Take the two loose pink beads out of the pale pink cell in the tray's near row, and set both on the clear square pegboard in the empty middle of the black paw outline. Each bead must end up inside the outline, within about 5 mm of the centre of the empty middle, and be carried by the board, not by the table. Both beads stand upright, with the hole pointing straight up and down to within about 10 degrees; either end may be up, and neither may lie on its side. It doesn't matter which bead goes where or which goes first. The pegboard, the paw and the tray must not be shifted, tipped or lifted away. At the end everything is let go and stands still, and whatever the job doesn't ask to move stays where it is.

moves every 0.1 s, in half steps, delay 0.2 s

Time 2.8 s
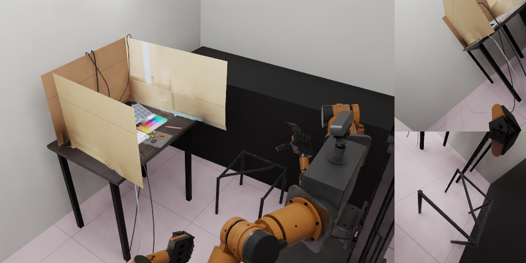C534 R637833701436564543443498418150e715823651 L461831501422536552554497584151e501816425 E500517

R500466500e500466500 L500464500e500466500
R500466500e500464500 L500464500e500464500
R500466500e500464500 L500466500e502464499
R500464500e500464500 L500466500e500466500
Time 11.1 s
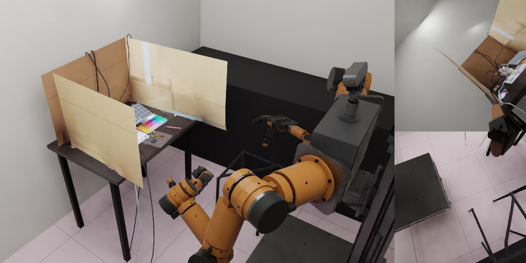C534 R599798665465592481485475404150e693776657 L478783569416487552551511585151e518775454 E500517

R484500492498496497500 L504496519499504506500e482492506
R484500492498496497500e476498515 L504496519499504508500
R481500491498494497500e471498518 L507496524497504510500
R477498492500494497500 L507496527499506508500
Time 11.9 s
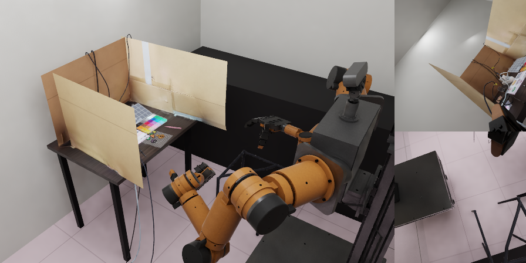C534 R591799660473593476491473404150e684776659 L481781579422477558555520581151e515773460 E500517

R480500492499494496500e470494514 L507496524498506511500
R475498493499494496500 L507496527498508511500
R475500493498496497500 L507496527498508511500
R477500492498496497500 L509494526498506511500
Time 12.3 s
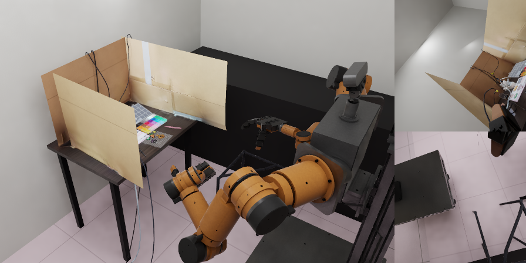C534 R586799659476594475494473404150e680775661 L482781584427472562557525578151e513771463 E500517

R478500493500494497500 L507494527498506511500
R475500493500494497500e472492512 L507496527498508511500
R475500493499496496500e468492513 L506496525498508511500e485486513
R475498493500494497500 L507496527498508511500e483486514
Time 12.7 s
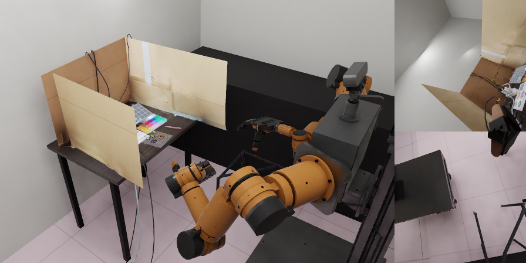C534 R581800657480594473497472404150e676775661 L484780590433466567559532575151e512769468 E500517

R481500494 L505496521499506508500
R480500497498496497500 L505496521500506510500
R475500493498496497500 L507496524499508513500
R475500493500496497500 L509496526498508511500
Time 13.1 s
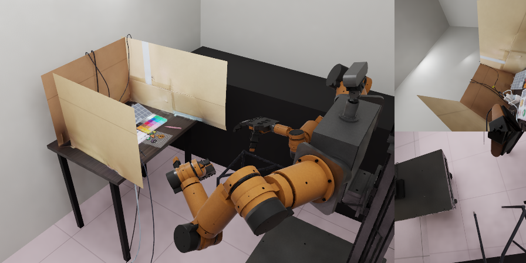C534 R577800656483594472500472404150e670773662 L485779596440462571560537571151e510766471 E500517

R475500493499494496500e469488512 L507494527496508512500
R482500496e473488514 L504496517499506508500
R482498498502498499500 L506496518501506509500
R478500496500496497500 L507498524499508513500
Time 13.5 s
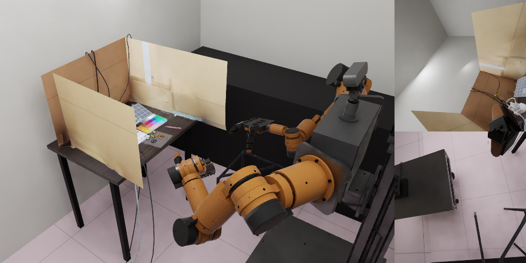C534 R572801654487595470502470405150e666772663 L487779601448458574560544567151e509764474 E500517

R474500494500496497500 L507496527498508514500
R474500494500496497500 L506494525498508514500
R485498496 L505496514499506506500
R486500498499498498500e481490511 L503498515500506507500
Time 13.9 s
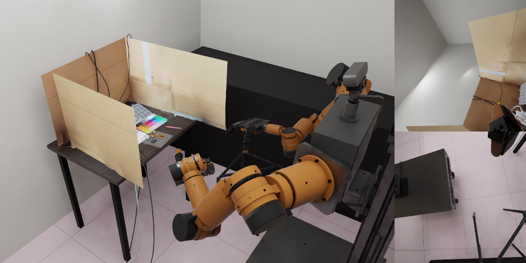C534 R566801653490595470505471404150e661770663 L488778606457454578559550563151e509763478 E500517

R477502495498496497500e474486511 L505496524499508513500
R473498497500494497500 L509496526498508514500
R476498497 L507496524499508513500
R475500496500498497500 L506494523499510513500
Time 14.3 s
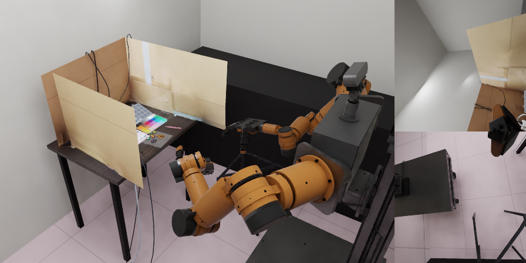C534 R562801652492595469507470405150e657768664 L489778610465452580559556559151e508761481 E500517

R474502494499496496500 L505496524498510514500
R472500495499496498500 L506496525498508514500
R476498497500496497500e475484510 L506496523499508513500
R478500496e473482510 L506496523499510513500
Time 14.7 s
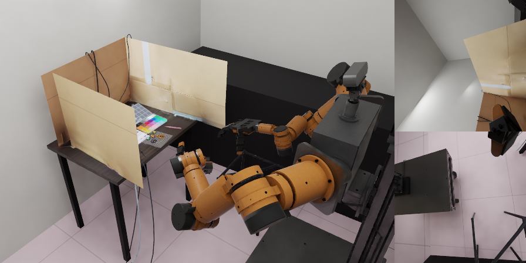C534 R556802651495595469509469405150e653766664 L490777616477449583556563554151e508758485 E500517

R473498497502496499500 L507496524499510513500
R473500497 L506494525500508514500
R476500497499498498500 L505496521499506513500
R478500496499496498500 L507496520499508513500
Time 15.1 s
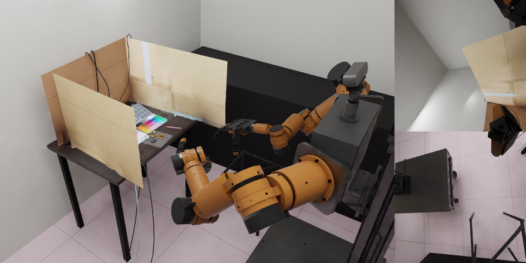C534 R551802650498595469511470405150e648763664 L492777621488448585553569550151e508755488 E500517

R475500496500496497500 L507496524499510516500
R473500497 L506496525498510514500
R478498496500498500500e477482506 L505496521500508510500
R478500496499496498500e478480511 L504496519499508513500
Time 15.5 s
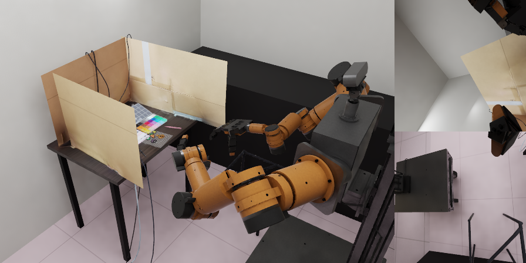C534 R546803649500595469513469406150e644760663 L493776626500448585548575545151e508752492 E500517

R473498500 L506496523499510516500
R474498499500496497500 L507494524500510514500
R479500498 L506496518501506512500
R479500498 L504496519499506513500
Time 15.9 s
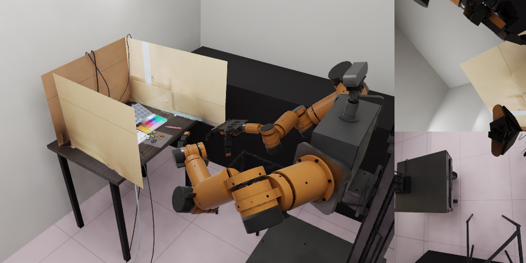C534 R540803649503595468515468406150e640757663 L494775631512449585543580542151e509749496 E500517

R475500496500498500500 L506496523499510516500
R473500497500496497500e479480498 L507494524499510516500
R479500498e481480501 L506496518498508511500
R477498499500498500500 L506496518501508512500
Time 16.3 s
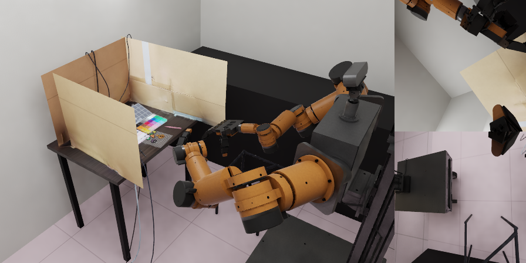C534 R535804648504595468516468407150e637754661 L495775635523451584537585539151e510746499 E500517

R476500497 L505496521500508514500
R477498499502498499500 L505496521499508513500
R480498497502496499500 L504496519501508512500
R482500498 L504496517500506510500
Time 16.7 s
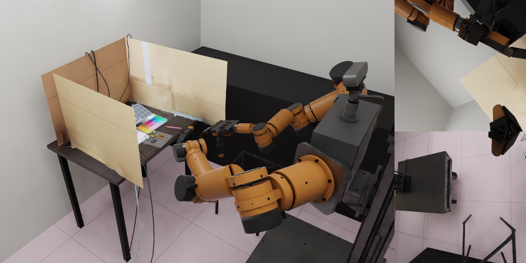C534 R530804647506595469517468407150e634751660 L497774640534455583530588536151e511742503 E500517

R483500500 L503496515500506510500
R485498496499498498500 L503496515500506510500
R486500498 L504498512499504508500
R487500499 L504496512500504507500
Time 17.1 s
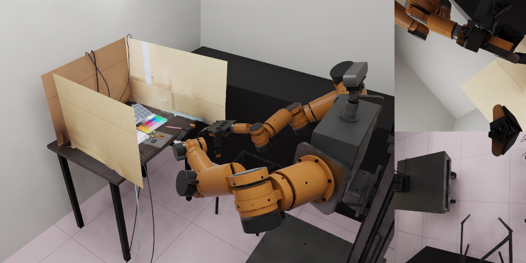C534 R526804647507595469519468407150e631749658 L497774643542458581524591535151e512738506 E500517

R489498498 L503496510500504507500
R492498499e491488501 L503498508499504506500
R492500499500498500500e491488504 L503498508501504504500
R491498501 L500498507501502504500
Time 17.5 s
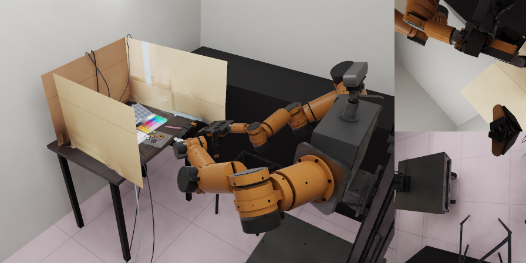C534 R524804647507595468519467407150e630747656 L498774646547461579520592533151e514735509 E500517

R493498500 L502498506501502504500
R492500499 L503496508501502504500
R494500499 L502498506500502503500
R494498499 L501498504500502503500
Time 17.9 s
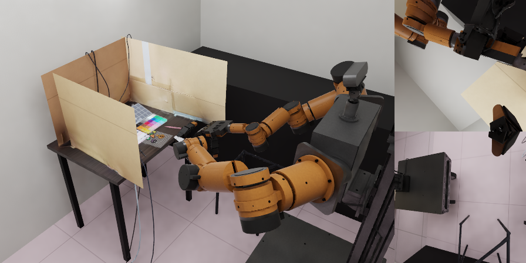C534 R522804646508595469520468408150e629746656 L498773647550462578518592534151e515734510 E500517

R494498499500498500500 L501498504500502503500
R494498499 L503498505
R496500501 L501498504500502503500
R497500500 L501498504
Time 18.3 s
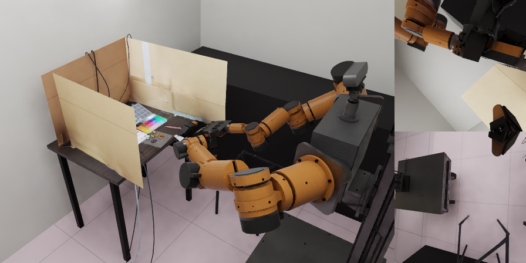C534 R521804646508595469521468408150e628745654 L499773648552464577516593533151e516732512 E500517

R496500498 L501498504500502503500e510504503
R494500499 L502498503e510506503
R496498501e491490501 L502500503501500502500
R496498501499498498500e492488503 L501500504
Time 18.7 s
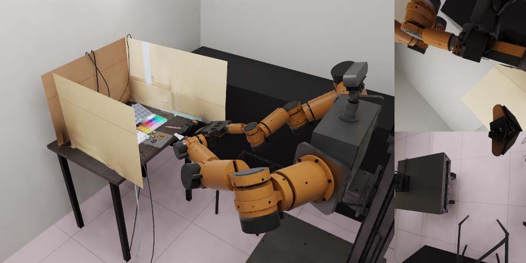C534 R520804646508595469521468408150e628744653 L499773649554465576514594532151e517731513 E500517

R494498502 L501498504500502503500
R494498499 L502498503
L502498503500502503500
hold
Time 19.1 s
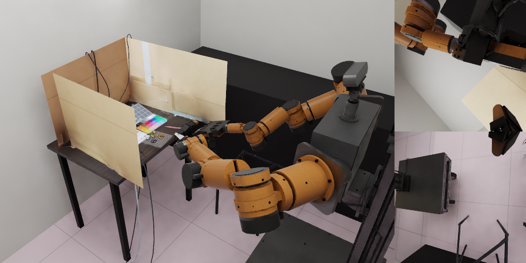C534 R519804646509594468521467408150e627743653 L499773650556466576513594532151e518730514 E500517

hold
hold
hold
hold
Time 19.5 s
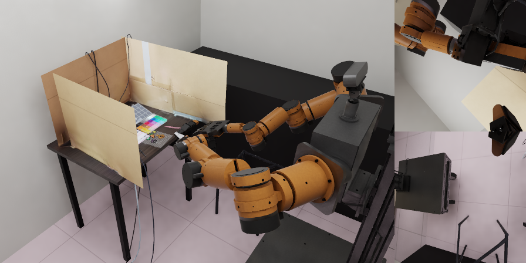C534 R518804646509594468521467408150e627743653 L499773650557467576512594532151e518729515 E500517

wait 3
Re499504498 Le498508497
Re497508502 Le497516495
Re495510506 Le491520494
Re494514509 Le488522494
R498504501e496514505 Le494524495
Re495512506 Le491520494
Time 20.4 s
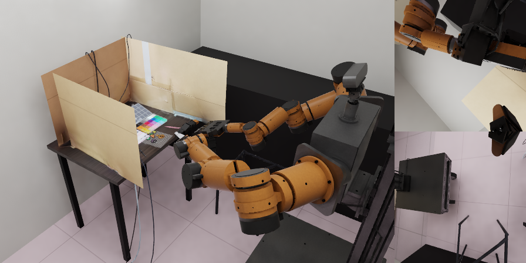C534 R519804646509594468521467408150e626744654 L499773650557467576512594532151e518731514 E500517

R500496500e494514509 L500496500e485522493
Re495512506 Le492522496
R500494500e495506506 L500494500e491516494
R500494500e494508509 L500494500e488514494
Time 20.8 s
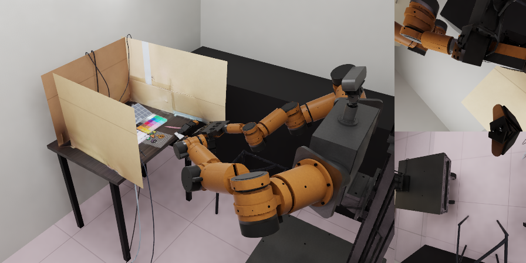C534 R518805646509594468521467408150e626746654 L499774650557467575511594532151e517734514 E500517

Re498506504 Le493510497
R500494500e497502502 L500494500e495506496
R502494499e496502505 L500494500e493508497
R502494499e496504505 L500496500e492508496
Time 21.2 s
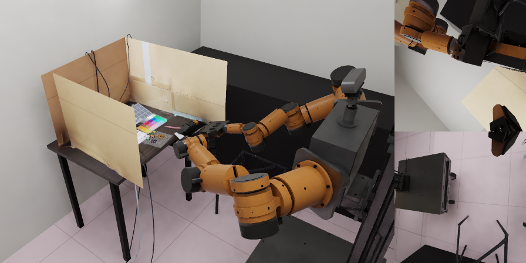C534 R518805646509594468521467408150e626747655 L499774650557467575512594532151e517736514 E500517

Re495506503 Le492510496
Re495508503 Le492512496
Re496508505 Le490514497
Re498506501 Le496510498
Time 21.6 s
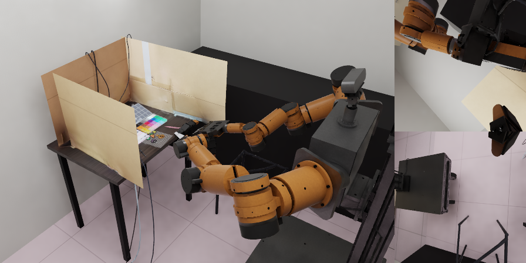C534 R519804646509594468521467408150e626748655 L499773650557467576512594532151e517736514 E500517

Re498502501 Le495506496
Re497502502 L502496499e493508497
Re497504502 Le492508496
Re497506502 Le493508497
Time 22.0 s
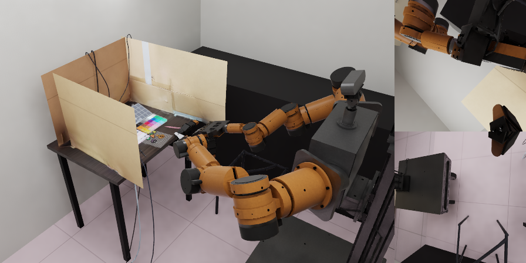C534 R518805646509594468521467408150e626749656 L499773650557467575512594532151e517738513 E500517

Re495506503 Le493510497
Re495508503 Le493512497
Re495510503 Le490512497
Re495510506 Le490514497
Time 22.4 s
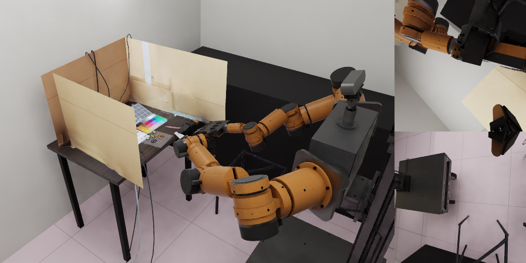C534 R519804646509594468521467408150e626749656 L499773650557467576512594532151e516738513 E500517

R498504501e498506501 Le497510500
Re497500500 Le497502500
Re497498500 L500496500e496500498
Re498498501 L500496500e496500498
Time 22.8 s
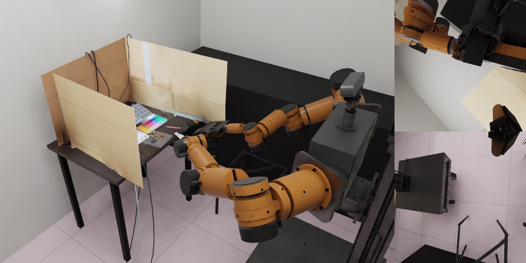C534 R518805646509594468521467408150e625750656 L499773650557467575512594532151e516740513 E500517

Re497500500 Le497502500
hold
hold
hold
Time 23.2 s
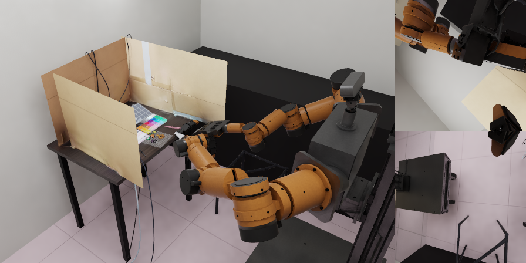C534 R518804646509594468521467408150e625750657 L499773650557467575512594532151e516739513 E500517

hold
B505500498
B510501497
B515502496
B519502496
B520503496
B521503495
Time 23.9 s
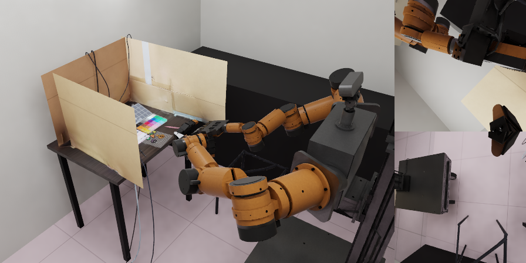C534 R517804647509594468521467408150e624750658 L498773651557467575512594532151e514739514 E500517

B521504494
B521504494
B521505494
B521505494
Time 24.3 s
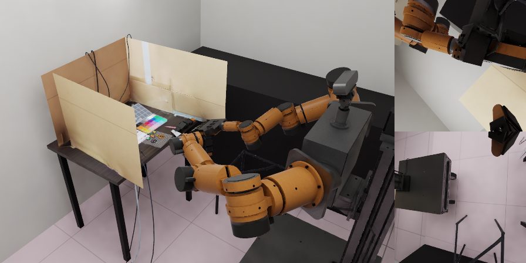C534 R514804650509594468521467408150e621750660 L495773655557467575512594532151e510739518 E500517

B521505494
B521505494
B521504494
B521504495
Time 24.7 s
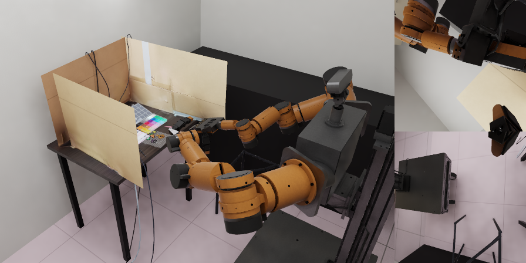C534 R511804655508594468520467408150e617750663 L492773659558467574512594532151e505739522 E500517

B521504494
B521505494
B521505494
B521505494
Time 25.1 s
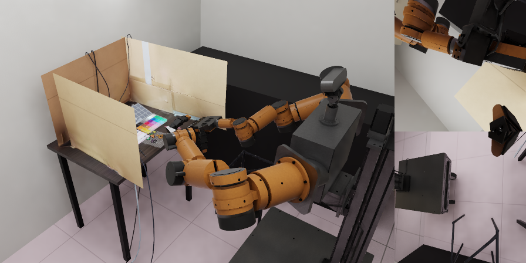C534 R507804659508594468519467408150e614750666 L488773663559467574513594532151e501739526 E500517

B520505494
B520505494
B520505494
B521504494
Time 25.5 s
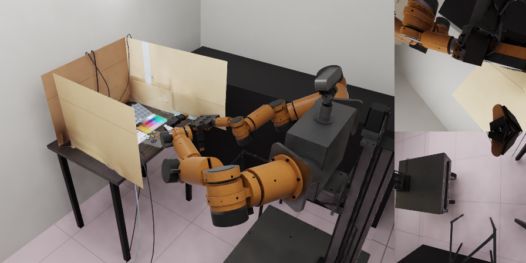C534 R504804662508594468518467407150e611750669 L485773667559467573513594532151e496739530 E500517

B521504494
B521504494
B521505495
B521505495
